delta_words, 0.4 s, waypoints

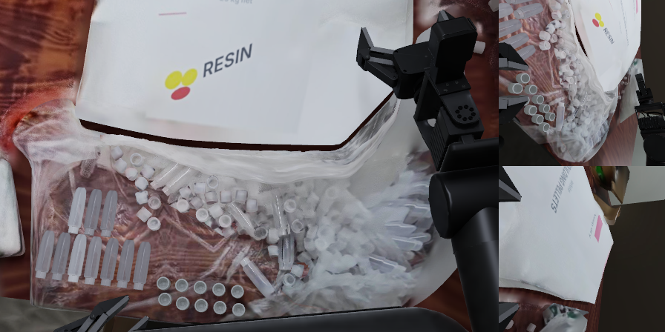R 212 775 423, -21 29 93, 97 -2 22, 107. L -161 830 11, 62 47 64, 72 0 -70, 31. Camera 915, 0 97 26, 100 0 0

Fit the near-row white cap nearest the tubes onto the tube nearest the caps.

L right 3 down 12 near 12 tipnear 1 close 2
